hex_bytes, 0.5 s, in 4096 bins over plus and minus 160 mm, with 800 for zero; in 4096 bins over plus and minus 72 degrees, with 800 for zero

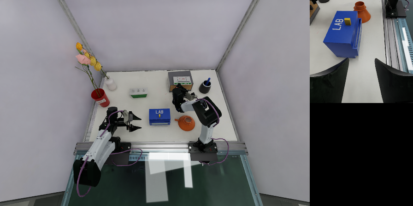R 174 819 636, 43 15 89, 0 -99 16, 3. L -132 823 312, 97 20 12, 12 2 -99, 59. Camera 962, -3 87 50, 100 3 0

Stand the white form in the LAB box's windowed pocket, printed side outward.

8E487B64883E8E4671FFF8008008008008008004FF
